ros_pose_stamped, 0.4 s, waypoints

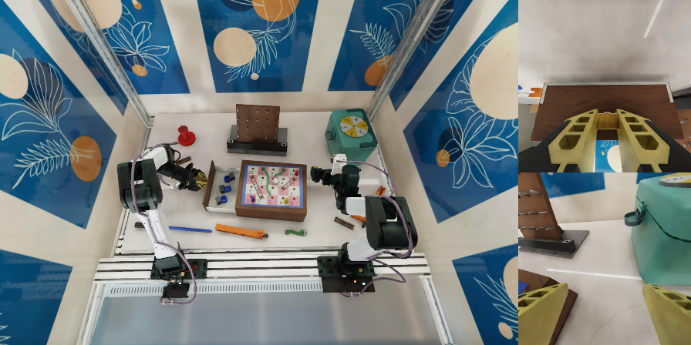R 381 -273 90, 88 20 -42, 16 -98 -13, 93. L 329 236 59, -6 -73 -68, 100 -9 1, 21. Camera -146 7 973, 50 0 -87, -2 -100 -1
right_pose: {position: {x: 0.3805, y: -0.2728, z: 0.0904}, orientation: {x: -0.842, y: -0.030, z: -0.529, w: 0.099}}
right_gripper: {position: 0.0930}
left_pose: {position: {x: 0.3289, y: 0.2360, z: 0.0592}, orientation: {x: 0.678, y: 0.615, z: -0.295, w: 0.273}}
left_gripper: {position: 0.0212}

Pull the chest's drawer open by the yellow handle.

left_pose: {position: {x: 0.3299, y: 0.2588, z: 0.0592}, orientation: {x: 0.683, y: 0.612, z: -0.297, w: 0.265}}
left_gripper: {position: 0.0000}
